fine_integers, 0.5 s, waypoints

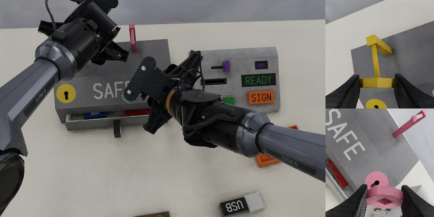R 416 23 156, 75 22 -62, 62 -56 55, 36. L 495 179 184, 57 25 -78, -14 -91 -39, 38. Camera -16 37 729, 55 -2 -84, -4 -100 0
41595,2273,15628,22894,13464,12426,3572,49517,17948,18352,-26583,3540,-7976,3838

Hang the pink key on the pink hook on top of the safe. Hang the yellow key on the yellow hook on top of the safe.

41589,2274,15621,22900,13464,12423,0,50720,17908,17823,-26654,3534,-7991,0
